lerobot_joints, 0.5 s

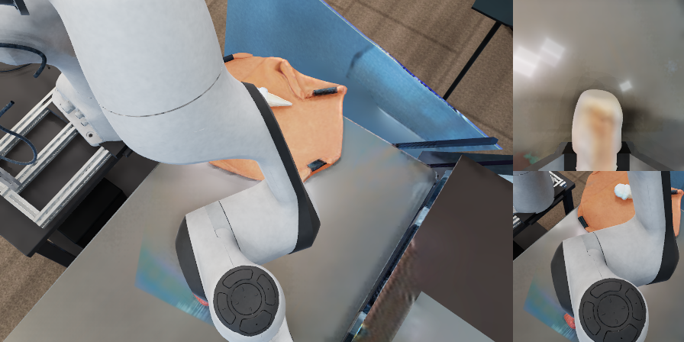R joints -9 23 -11 -137 13 160 -51, 462 -183 25, 1 0 -100, 90 -43 1, 23. Camera 502 -226 795, -22 31 -92, 81 58 0
{"j1.pos": -8.8, "j2.pos": 23.1, "j3.pos": -11.0, "j4.pos": -136.9, "j5.pos": 13.2, "j6.pos": 159.7, "j7.pos": -51.1, "grip.pos": 29}

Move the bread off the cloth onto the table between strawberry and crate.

{"j1.pos": -9.0, "j2.pos": 23.9, "j3.pos": -11.0, "j4.pos": -136.3, "j5.pos": 13.1, "j6.pos": 159.5, "j7.pos": -51.1, "grip.pos": 0}
